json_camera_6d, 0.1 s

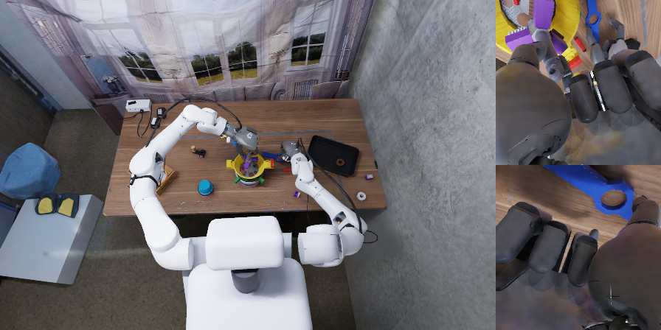R 182 -54 1475, -13 41 90, -28 86 -43, 59, tips -58 -134 232, -55 -206 233, -17 -148 130, 6 -146 128, 25 -145 122. L 4 -48 1258, -2 27 96, 98 -20 8, 16, tips -75 152 217, -76 178 217, -37 148 124, -17 150 123, 3 155 118. Camera 1335, -1 -46 -89
{"right": {"position": [0.182, -0.054, 1.475], "rotation": [0.950, 0.312, -0.001, -0.282, 0.857, -0.432], "gripper": 0.059, "thumb": [-0.058, -0.134, 0.232], "index": [-0.055, -0.206, 0.233], "middle": [-0.017, -0.148, 0.130], "ring": [0.006, -0.146, 0.128], "little": [0.025, -0.145, 0.122]}, "left": {"position": [0.004, -0.048, 1.258], "rotation": [-0.212, -0.942, 0.259, 0.977, -0.199, 0.076], "gripper": 0.016, "thumb": [-0.075, 0.152, 0.217], "index": [-0.076, 0.178, 0.217], "middle": [-0.037, 0.148, 0.124], "ring": [-0.017, 0.150, 0.123], "little": [0.003, 0.155, 0.118]}}

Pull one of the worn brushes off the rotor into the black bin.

{"right": {"position": [0.182, -0.074, 1.435], "rotation": [0.953, 0.303, 0.003, -0.271, 0.859, -0.435], "gripper": 0.040, "thumb": [-0.053, -0.143, 0.231], "index": [-0.051, -0.195, 0.233], "middle": [-0.017, -0.148, 0.130], "ring": [0.006, -0.146, 0.128], "little": [0.025, -0.145, 0.122]}, "left": {"position": [-0.018, -0.048, 1.226], "rotation": [-0.288, -0.926, 0.245, 0.958, -0.282, 0.058], "gripper": 0.000, "thumb": [-0.075, 0.152, 0.217], "index": [-0.076, 0.177, 0.217], "middle": [-0.037, 0.148, 0.124], "ring": [-0.017, 0.150, 0.123], "little": [0.003, 0.155, 0.118]}}
